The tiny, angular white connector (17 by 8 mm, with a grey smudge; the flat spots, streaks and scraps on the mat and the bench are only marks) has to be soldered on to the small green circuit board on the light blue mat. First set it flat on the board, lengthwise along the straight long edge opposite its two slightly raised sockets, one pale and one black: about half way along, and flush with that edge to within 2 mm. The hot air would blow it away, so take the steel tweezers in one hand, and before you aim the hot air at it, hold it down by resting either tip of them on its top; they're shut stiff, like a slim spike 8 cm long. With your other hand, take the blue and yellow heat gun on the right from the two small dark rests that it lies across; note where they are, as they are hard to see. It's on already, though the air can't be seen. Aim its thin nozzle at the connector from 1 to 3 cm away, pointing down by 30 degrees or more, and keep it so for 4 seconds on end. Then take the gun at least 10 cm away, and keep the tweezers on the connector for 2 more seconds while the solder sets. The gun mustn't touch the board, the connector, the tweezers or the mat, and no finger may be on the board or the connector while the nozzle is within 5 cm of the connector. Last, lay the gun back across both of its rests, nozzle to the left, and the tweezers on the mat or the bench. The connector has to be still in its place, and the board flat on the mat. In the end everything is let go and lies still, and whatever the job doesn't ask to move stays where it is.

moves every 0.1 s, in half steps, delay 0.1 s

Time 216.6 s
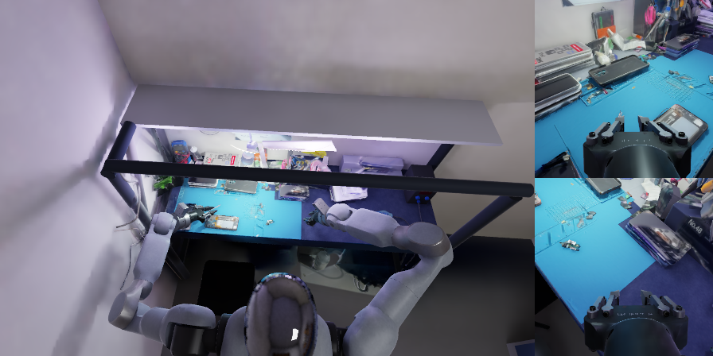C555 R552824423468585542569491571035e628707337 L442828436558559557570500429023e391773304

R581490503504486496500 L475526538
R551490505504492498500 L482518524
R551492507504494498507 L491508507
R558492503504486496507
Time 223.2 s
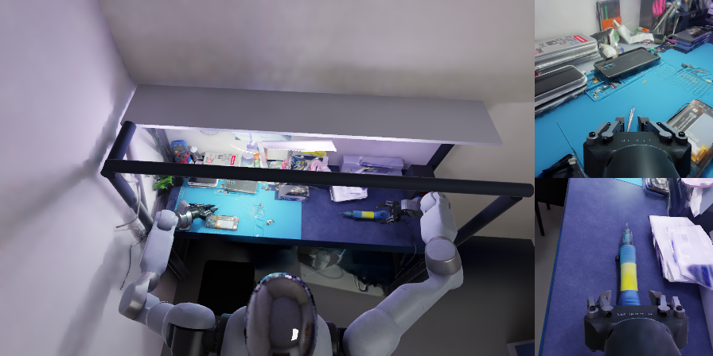C555 R635822425456585530508471595063e637721327 L441835443558558557570500429023e396775310

L500500500500500500478
L500500500502500500478
L500500500502500500487
hold
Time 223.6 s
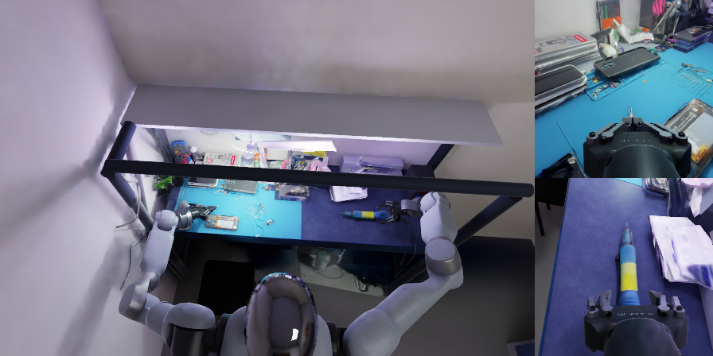C555 R635822425456585530508471595063e637721327 L441835442558558557570500429003e396775310

hold
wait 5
R489516507 L504476500
R477532514 L508454497
R469540517 L533456489495510507498
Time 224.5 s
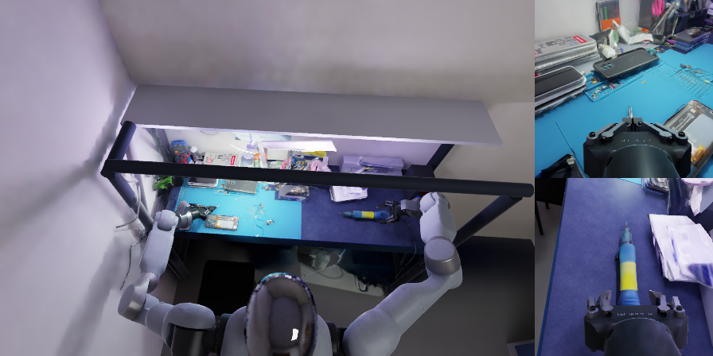C555 R634825426456585530508471595063e636722328 L442832442558558557570500429003e395774311

R471538517 L558476479489520515498
R481526512 L555484483493518513498
R487516507500500500494e498518500 L553488483495516512498
R491510509502500500494e500518498 L556496477491516517498
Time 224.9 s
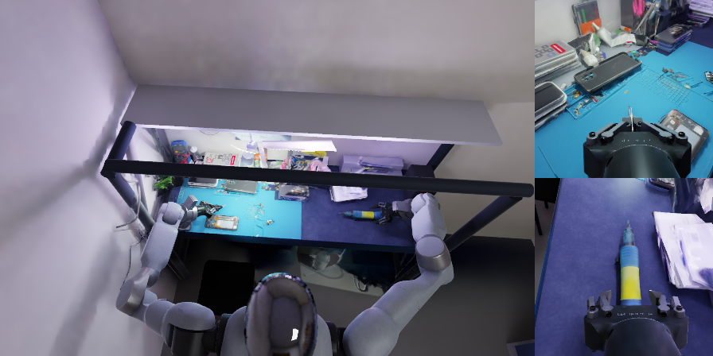C555 R630831429456585530508471595061e634726331 L453829437557569545560502420003e395771315

R491508507 L564488478491518513498
R494508505 L568488478491518513498
R494506505 L568496476491520515498
R492506505 L568492478493520513498
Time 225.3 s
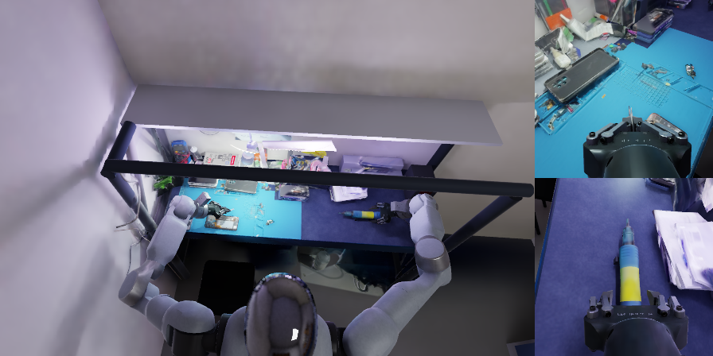C555 R629832429456585530508470595058e634728331 L465829432555577534550502414003e396769321

R494504505500500502488 L562492478491518515498e514478547
R496500502500500502488 L566492476489518515498e519474555
R496498502500500500491 L564492478491518515498
R496498502500498500460 L562496478491518515498
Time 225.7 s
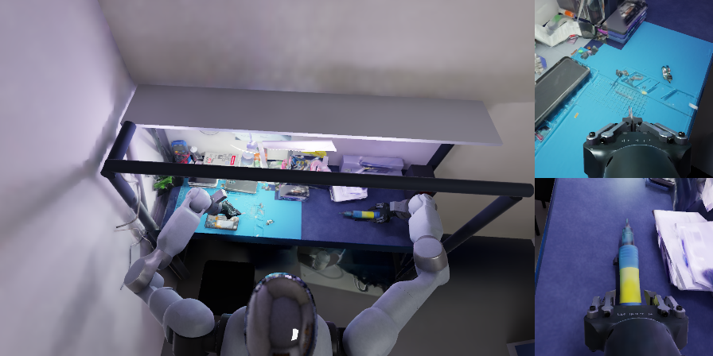C555 R629833429456585530509471595047e633729332 L477828427550584521539500408003e399761332

R498498502502498500460 L560496478491518515498
R498498502502500500465e503508494 L542500480492516519498e505374580
R498500500500500500466 L515502491495508512498e510424547
R498498500500500502466 L514502495497506510498
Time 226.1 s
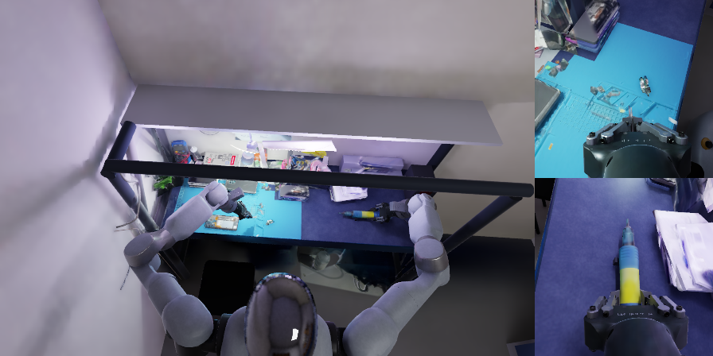C555 R628833430456584530508470595034e633729331 L489827423545589511529498404003e400744345

R500498502500500500466 L521502492495508509498
L528496493497510508498
L518496496497506506498e521460528
L512498499499504506498
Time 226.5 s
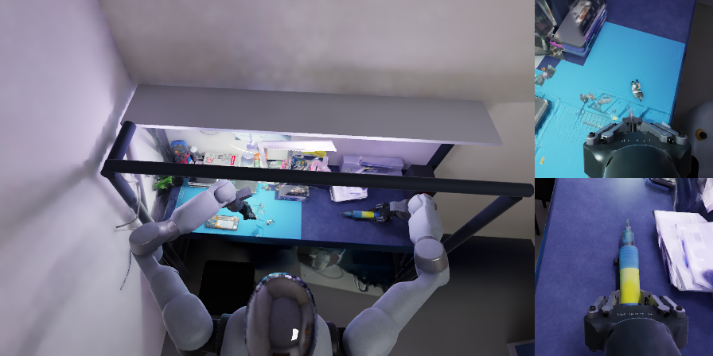C555 R628833430456584530508470595034e633730331 L494827420541591506524495403003e404737351

L510498501499504506498
L510498499
L510498499498502504498
L508498499498504504498
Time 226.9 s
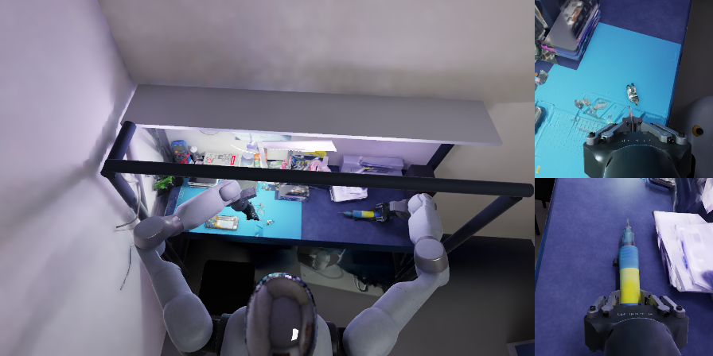C555 R628832430456584530508470595034e633730331 L496827419538592503521495402003e407733354

Re503510494 L510496499
Re503510494 L502498504
L498498504e505482506
L498498504e505482506
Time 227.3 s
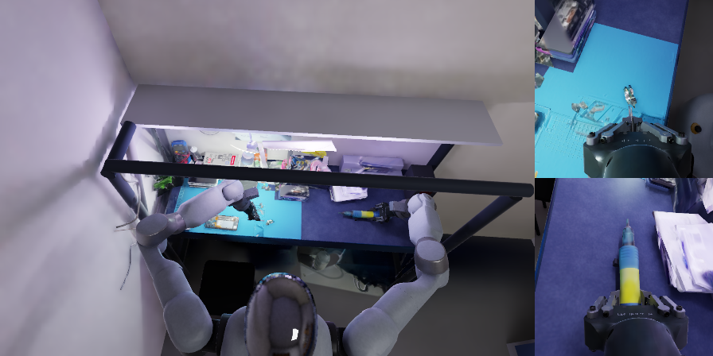C555 R628833430455584530508471595034e634731331 L498827419538593502520494402003e409731356

L497496506
L498498504
L500498504
hold
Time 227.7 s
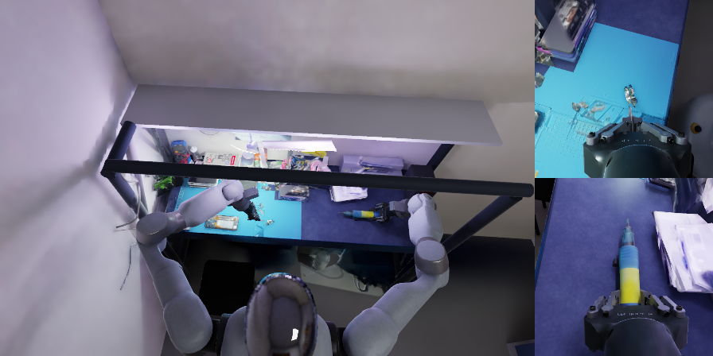C555 R628832430456584530508470595034e634731331 L497827419537593502520495402003e409729356

hold
hold
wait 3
L510502503
L520506504
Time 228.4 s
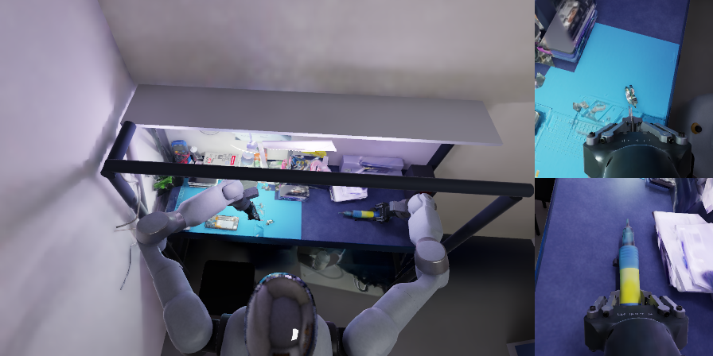C555 R628832430456584530508470595034e634731330 L498827420537593503520495402003e410729357

L520508504
L514508503e519480514
L510508503e519472514
L509506505
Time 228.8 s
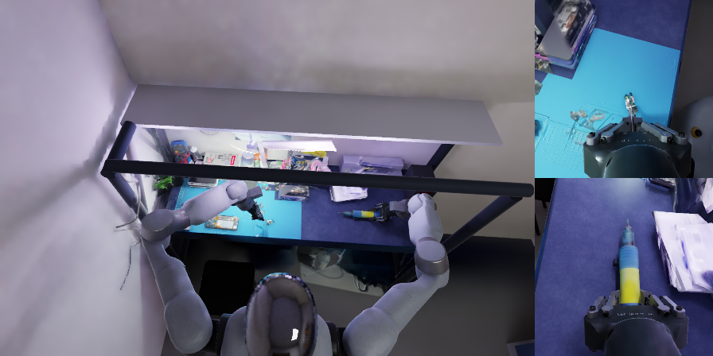C555 R628832430456584530508470595034e634731330 L502828420538593502520495402003e413728359

L506504503
L504508502
L502512500e513480509
L500510498e513480509
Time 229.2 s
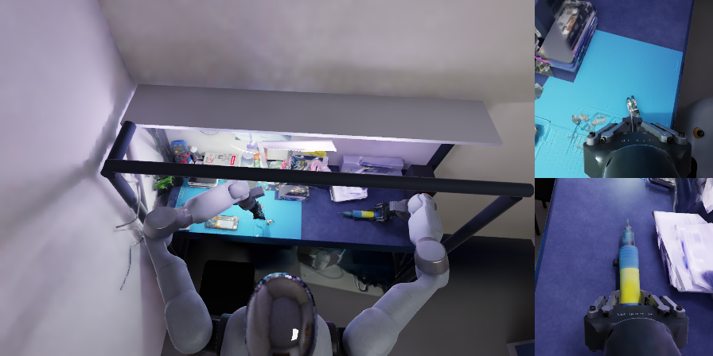C555 R628832430456584530508470595034e634731330 L504829421538592502520494402003e415726360

L494504501
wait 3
L498504500
L498506500
L498506500
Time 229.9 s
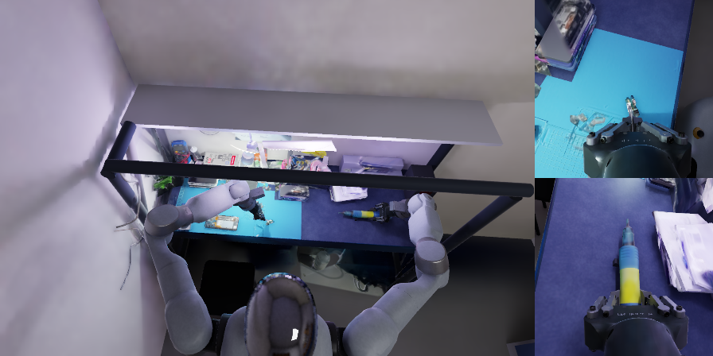C555 R628832430456584530508470595034e634731330 L503830421537593503520495402003e416723361

L498506498e507488505
L500504498e507488505
hold
hold
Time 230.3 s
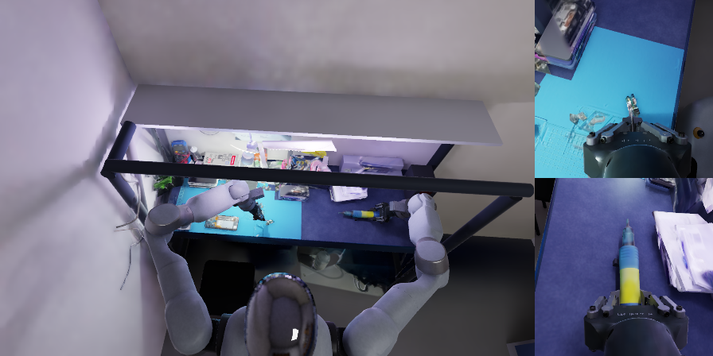C555 R628832430456584530508470595034e634731330 L503831421537593503520495402003e417722361

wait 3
L500502500
hold
Le508486503
Le506486503
hold
hold
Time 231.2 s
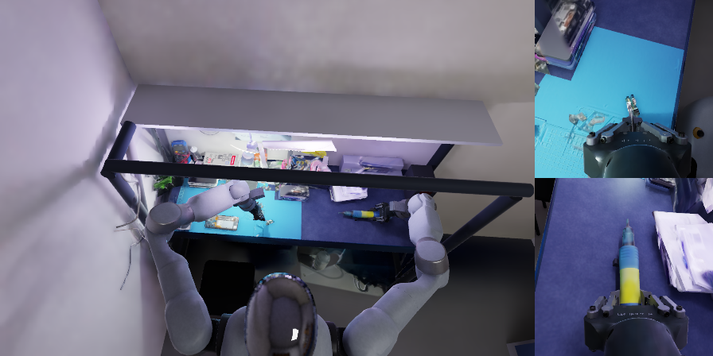C555 R628832430456584530508470595034e634731330 L503831421537593503520495402003e418721362

hold
L500502498
hold
Le509484505
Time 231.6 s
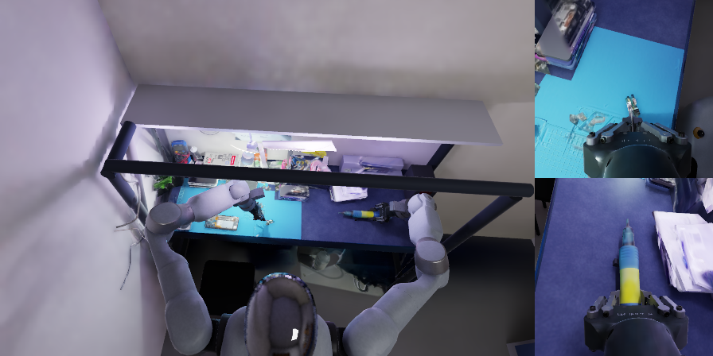C555 R628832430456584530508470595034e634731330 L503831421537593503520495402003e418720362

Le509486505
hold
hold
L500502498
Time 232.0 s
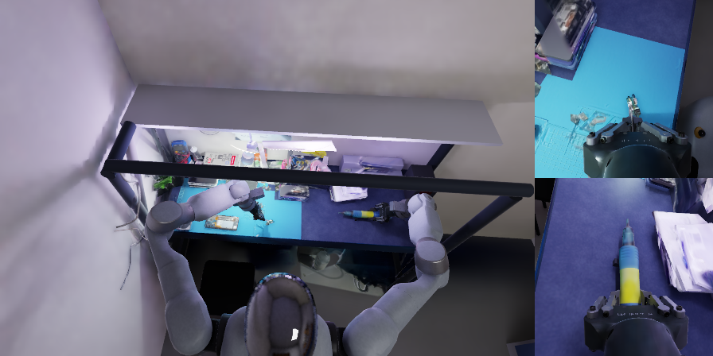C555 R628832430456584530508470595034e634731330 L503831421537593503520495402003e418719362

hold
hold
Le511486505
Le511486505
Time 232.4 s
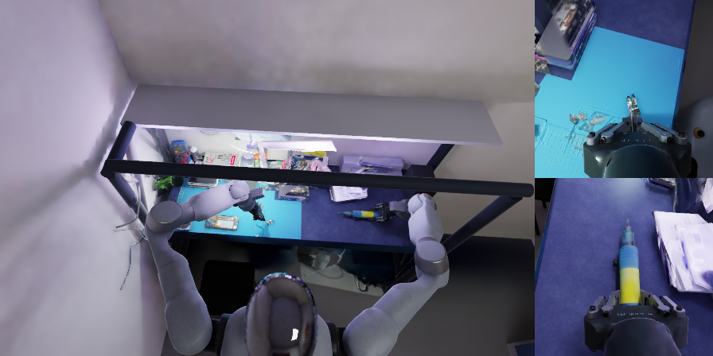C555 R628832430456584530508470595034e634731330 L503831421538593503520495402003e419719362

hold
hold
hold
R496474498
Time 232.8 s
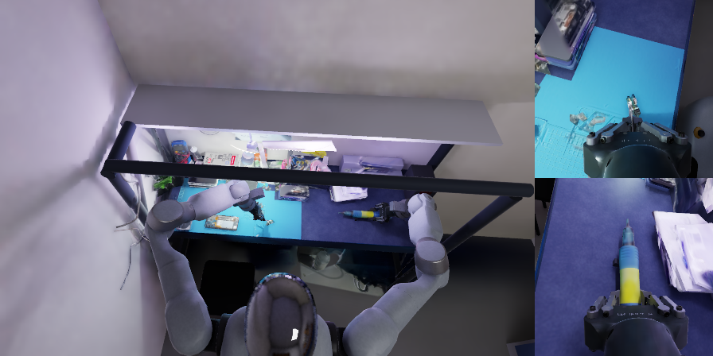C555 R628832430456584530508470595034e635730329 L503831421537593503520495402003e419717362

R492446499
R464442501505498493490
R438460500509496485490
R425476489507492487490
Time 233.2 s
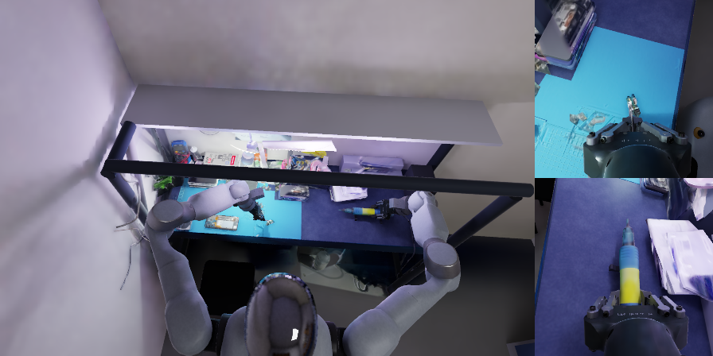C555 R625825430462587532507468594034e639723325 L503831421537593503520495402003e419717362

R421478489507492487490
R427482491507494485490
R417480489507494485490e512490479
R443486493505494491490e509500487
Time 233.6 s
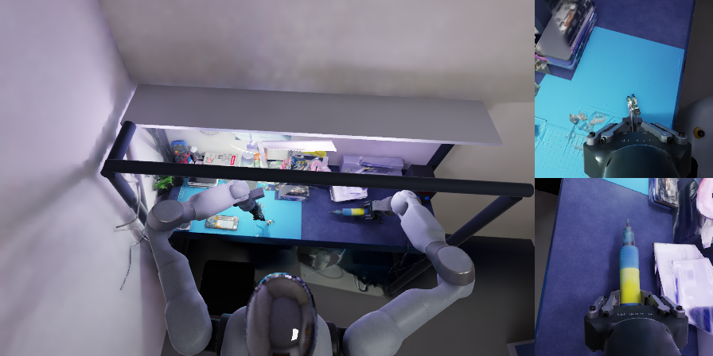C555 R611822428471589535500464593034e642717320 L503831421537593503520495402003e419717362

R439484495507494491490
R439488493507496485490
R415480492507494485490
R444486497505494489490
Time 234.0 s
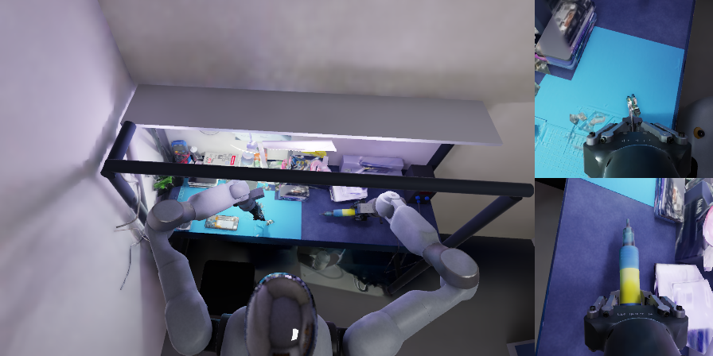C555 R600819427479590538495460591034e643716319 L503831421537593503520495402003e419717362

R445486495505494489490
R443486495507498485490e493500511
R415480492509492485490e488500519
R439488493505494491490
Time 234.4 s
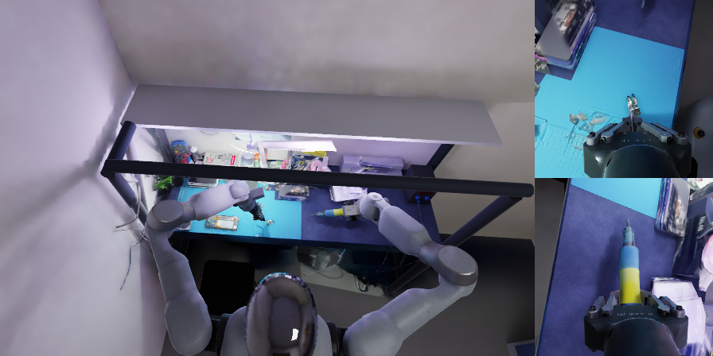C555 R587817425487590542488457589034e641715322 L503831421537593503520495402003e419717362

R443490493505494489490
R442482497507496485490
R415480492509492485490
R447488495505494489490
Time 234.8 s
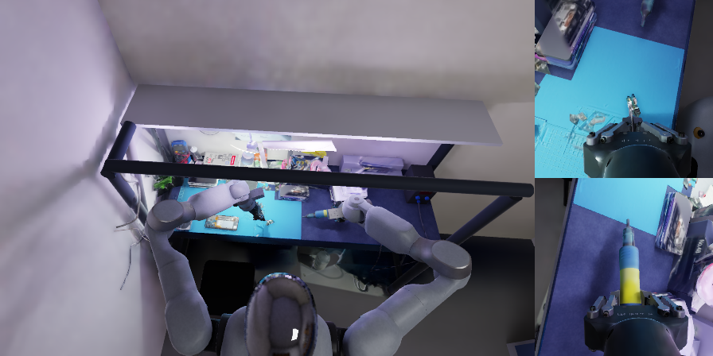C555 R578814424495589545483454587034e637714327 L503831421537593503520495402003e419717362

R447490493505494489490
R444484497507498483490
R417482491509494483490
R445488497505494489490
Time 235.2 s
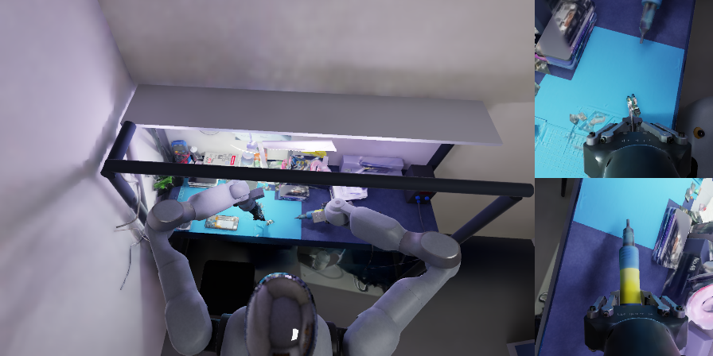C555 R566812423503587549477453585034e629708335 L503831421537593503520495402003e419717362

R453490496505494489490
R456488498507498485490
R462476505510494477490e340336557
R479478508508494479490e374398532
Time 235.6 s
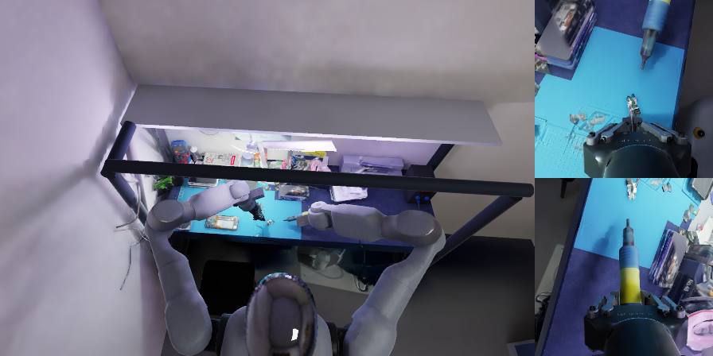C555 R555811421508585551471453583034e610690345 L503831421537593503520495402003e419717362

R486488503505496489490
R486494503503498494490
R484496503e459478508
R480494506e458476506
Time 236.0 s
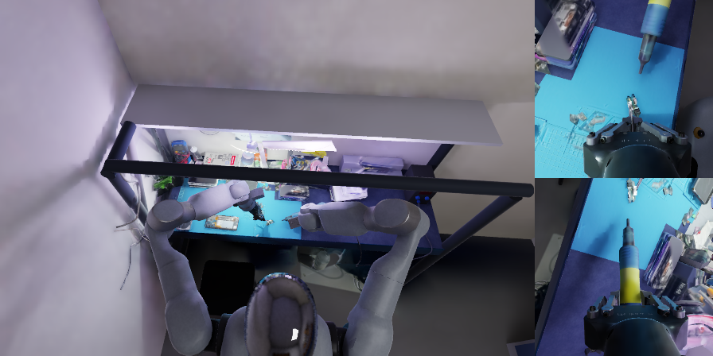C555 R551810421510585552469453583034e598681348 L503831421537593503520495402003e419717362

R487492509
R491494507
R488496505e470484501
R484496505e462480501
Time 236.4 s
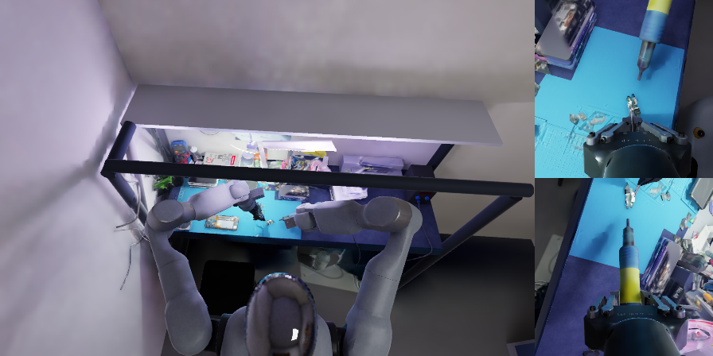C555 R548810421510585552469453583034e593679349 L503831421537593503520495402003e419717362

R491494509
R499494508
R503496506
R503496506
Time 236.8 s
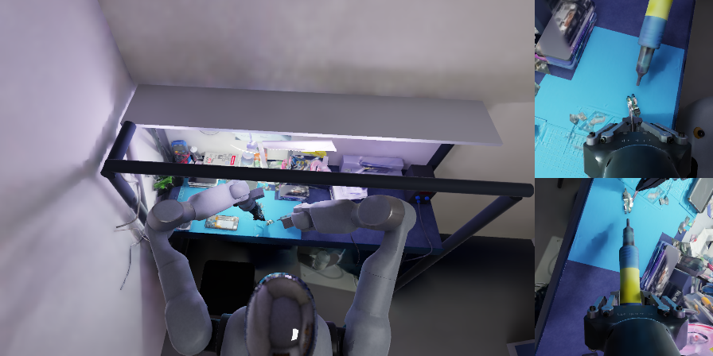C555 R547810421510585552469453582034e589677349 L503831421537593503520495402003e419717362

R503496506
R502496504
R500496504
hold
hold
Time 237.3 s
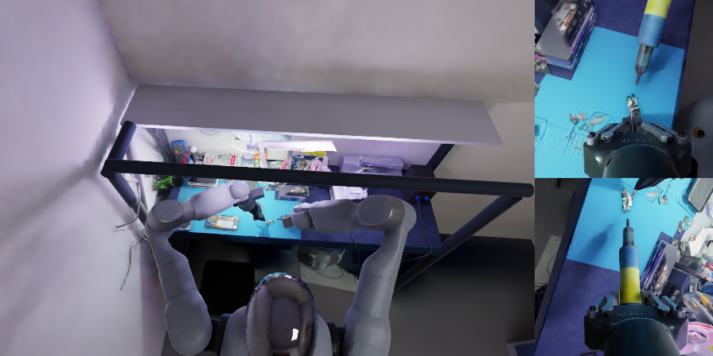C555 R547809422510584553468452582034e589677349 L503831421537593503520495402003e419717362

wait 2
R492502501
R484506499
R482508500
R488506499e476494502
R490506499e474490502
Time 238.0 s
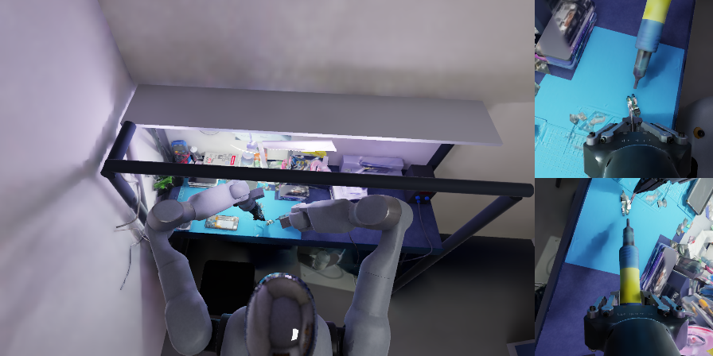C555 R544810422510584553469452582034e586678350 L503831421537593503520495402003e419717362

R488504501
R486504501
R486506501
R490506499
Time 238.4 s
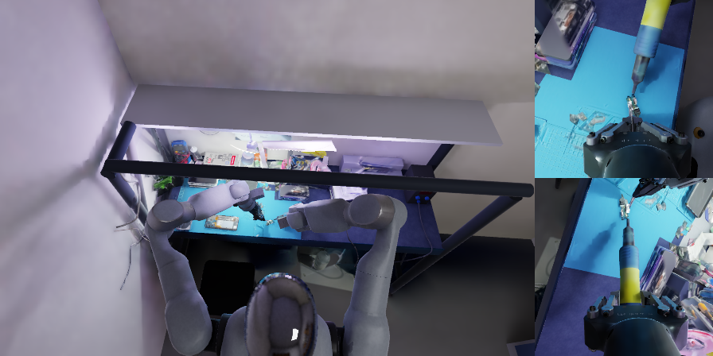C555 R542811422511584553468452582034e583677351 L503831421537593503520495402003e419717362

R494504499e492496501
Re494496499
hold
hold
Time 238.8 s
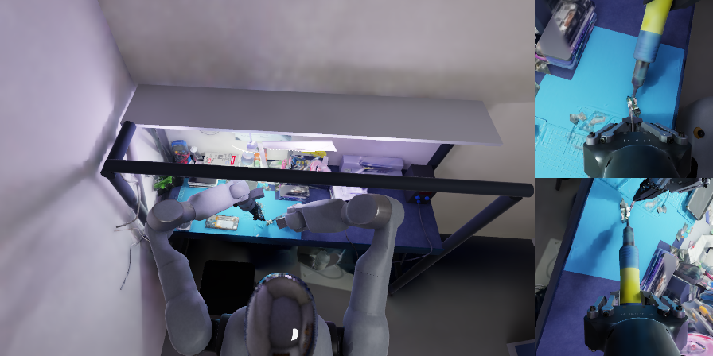C555 R541811422510584553468452582034e582677351 L503831421537593503520495402003e419717362

hold
hold
hold
hold
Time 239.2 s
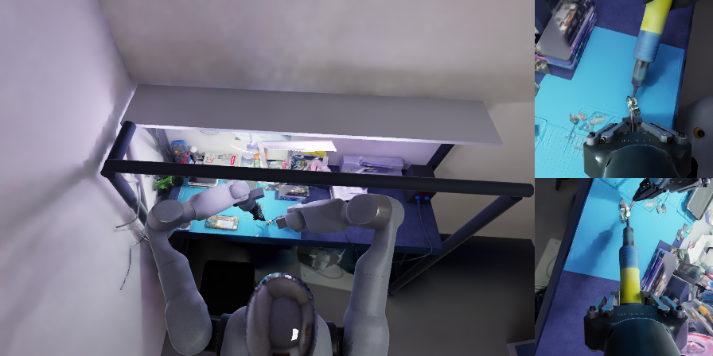C555 R541811422510584553468452582034e582677351 L503831421537593503520495402003e419717362

hold
hold
hold
hold
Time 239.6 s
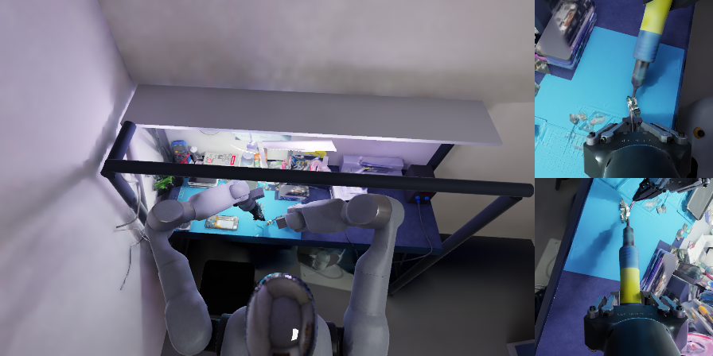C555 R541811422510584553468452582034e582677351 L503831421537593503520495402003e419717362

hold
hold
hold
hold
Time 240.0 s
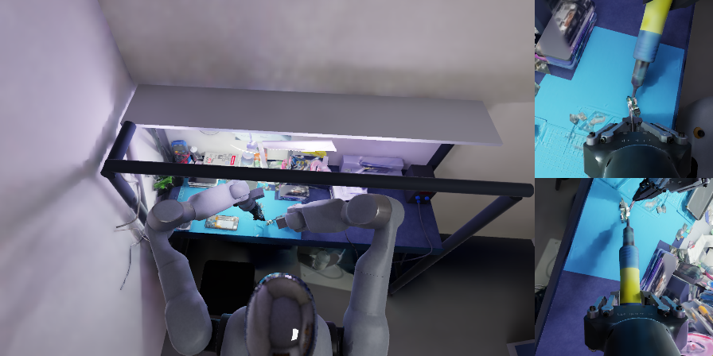C555 R541811422510584553468452582034e582677351 L503831421537593503520495402003e419717362

hold
hold
hold
hold
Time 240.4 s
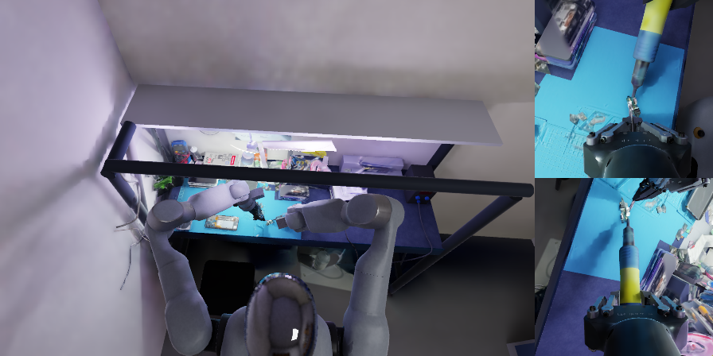C555 R541811422510584553468452582034e582677351 L503831421537593503520495402003e419717362

hold
hold
hold
hold
